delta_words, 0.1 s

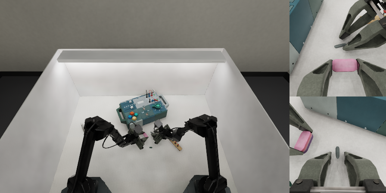R 73 959 508, -53 71 46, 66 1 75, 23. L 9 932 476, 67 57 48, 59 -1 -81, 36. Camera 975, 1 74 67, 100 -1 0

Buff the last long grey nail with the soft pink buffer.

R down 6 tipaway 0 open 1 L right 0 close 36
